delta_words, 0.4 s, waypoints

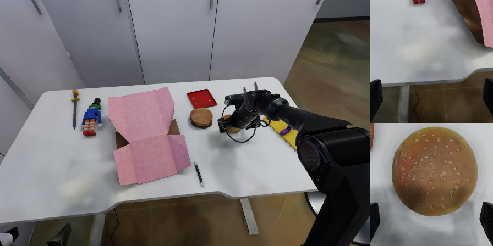R 191 574 471, -6 94 33, 98 0 18, 99. L -304 452 85, -8 61 79, 100 4 7, 100. Camera 607, 0 76 65, 100 0 0

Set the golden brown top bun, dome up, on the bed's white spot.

R left 1 down 15 away 24 tipaway 0 open 1 L right 0
